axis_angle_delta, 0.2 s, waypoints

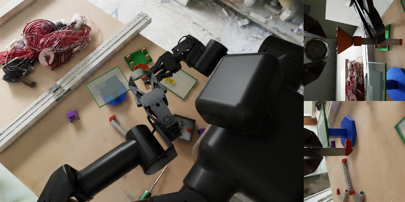R 351 -56 162, 34 77 -54, -89 45 8, 18. L 348 -6 308, 83 -39 -40, 40 91 -6, 48. Camera 137 185 964, 17 -22 -96, -79 -62 0

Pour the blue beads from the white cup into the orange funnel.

right position: 1.9 -2.7 -1.1; rotation: -0.04 0.01 -1.00 2.6; gripper: 0.0
left position: 0.6 -0.3 1.7; rotation: 0.48 0.87 -0.11 4.5; gripper: 0.5
